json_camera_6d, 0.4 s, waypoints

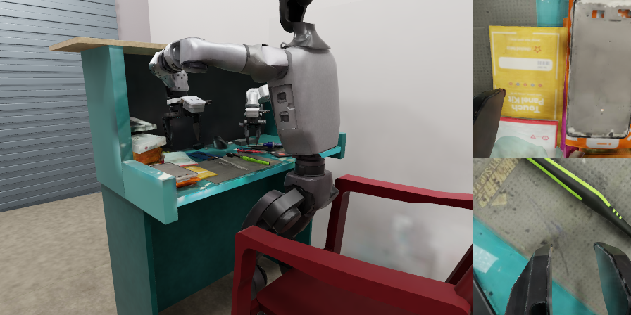R 57 -55 1064, -3 98 -21, -100 -1 8, 25. L -143 -51 822, 12 99 12, -74 17 -65, 81. Camera 276, 0 -97 -25
{"right": {"position": [0.057, -0.055, 1.064], "rotation": [-0.077, -0.208, -0.975, -0.997, -0.008, 0.081], "gripper": 0.025}, "left": {"position": [-0.143, -0.051, 0.822], "rotation": [0.664, 0.008, -0.748, -0.738, 0.169, -0.653], "gripper": 0.081}}

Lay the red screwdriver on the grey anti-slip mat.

{"right": {"position": [0.061, -0.065, 1.091], "rotation": [-0.581, -0.343, -0.738, -0.735, -0.167, 0.657], "gripper": 0.030}, "left": {"position": [-0.143, -0.051, 0.822], "rotation": [0.665, 0.007, -0.747, -0.737, 0.168, -0.654], "gripper": 0.081}}
